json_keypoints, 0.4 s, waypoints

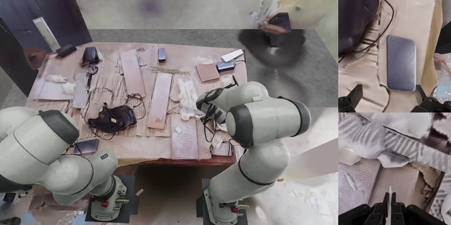R 415 -234 55, 7 24 -97, 39 -90 -20, 7. L 242 541 108, 11 -20 -97, -98 -20 -7, 88. Camera -145 -18 1109, 51 1 -86, 4 -100 1
{"right": {"points": [407.3, -263.1, 171.1, 410.3, -222.3, 57.5, 420.7, -246.4, 52.3]}, "left": {"points": [228.9, 564.7, 224.4, 189.4, 529.9, 103.8, 295.0, 552.0, 111.3]}}

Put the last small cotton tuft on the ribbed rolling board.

{"right": {"points": [385.3, -231.2, 174.1, 390.3, -193.1, 60.0, 398.2, -211.5, 56.0]}, "left": {"points": [228.8, 564.2, 224.1, 188.9, 529.0, 103.7, 294.4, 551.7, 110.7]}}
